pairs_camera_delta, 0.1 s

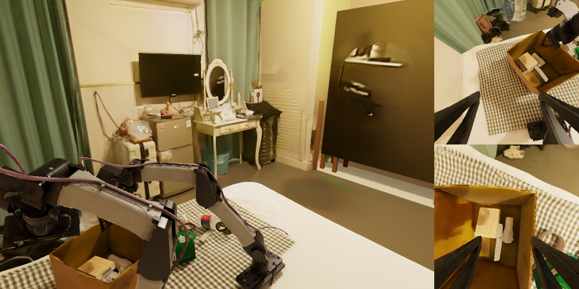R -379 285 951, -43 82 38, 39 -21 90, 76. L -414 218 634, -40 56 73, 86 -3 50, 90. Camera 772, 0 -95 -32

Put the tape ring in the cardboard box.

R: position x=+32 y=-22 z=+27 rotation rx=+1.1 ry=-3.2 rz=-5.9 grip=-5 | L: position x=+0 y=+0 z=+0 rotation rx=+0.1 ry=+0.0 rz=+0.0 grip=+1
